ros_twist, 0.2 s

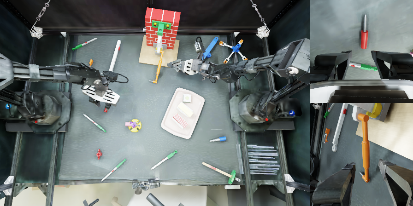R 207 -99 82, 39 80 -46, 25 -57 -78, 31. L 17 215 50, -25 9 -96, -37 -93 1, 35. Camera -165 -10 877, 23 -1 -97, -1 -100 1

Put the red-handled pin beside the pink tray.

right_twist: {linear: {x: 0.000, y: 0.000, z: 0.000}, angular: {x: 0.00, y: 0.00, z: 0.00}}
right_gripper: {position: 0.032}
left_twist: {linear: {x: -0.007, y: 0.006, z: -0.025}, angular: {x: 0.02, y: 0.02, z: -0.03}}
left_gripper: {position: 0.035}
